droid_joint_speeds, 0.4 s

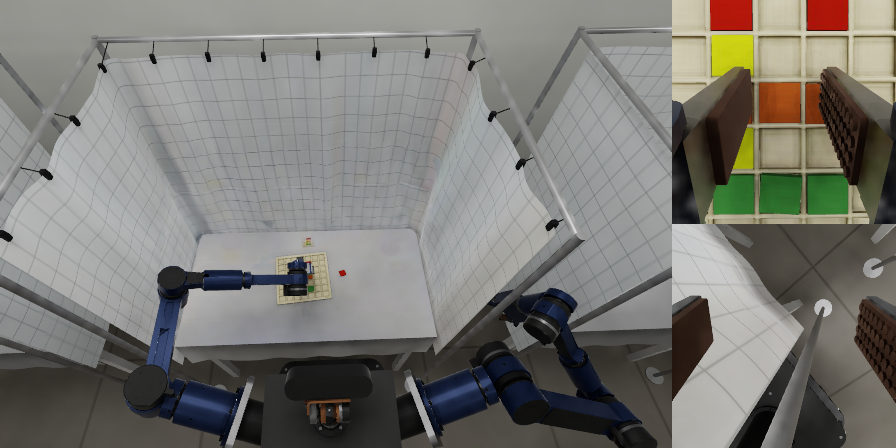R joints 63 -45 -148 -64 -126 -92, 234 -501 303, 28 1 -96, -64 -74 -20, 63. L joints 3 73 -85 -66 72 -95, 505 104 47, 38 3 -93, 8 -100 1, 32. Camera -118 -6 1337, 55 -2 -83, -4 -100 0

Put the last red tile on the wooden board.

[0.00, 0.00, 0.00, 0.00, 0.00, 0.00, 0.16, 0.00, -0.08, -0.08, -0.06, -0.04, 0.01, 0.56]
